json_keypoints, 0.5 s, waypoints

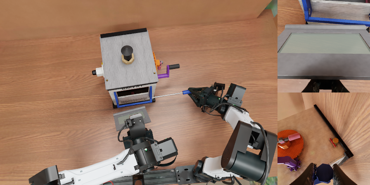R 335 -256 107, 61 69 -39, -51 -4 -86, 16. L 183 2 170, 64 14 -76, 18 -98 -2, 16. Camera 54 -9 947, 34 -2 -94, -9 -100 -1
{"right": {"points": [261.7, -338.2, 154.1, 344.1, -255.0, 122.4, 325.7, -256.5, 91.3]}, "left": {"points": [106.0, -14.6, 260.6, 186.2, -15.9, 169.6, 179.6, 19.7, 170.4]}}

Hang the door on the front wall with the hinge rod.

{"right": {"points": [261.7, -338.2, 154.1, 340.0, -255.3, 115.4, 329.8, -256.1, 98.2]}, "left": {"points": [114.5, -27.1, 251.9, 198.0, -20.7, 165.4, 194.1, -1.0, 165.4]}}
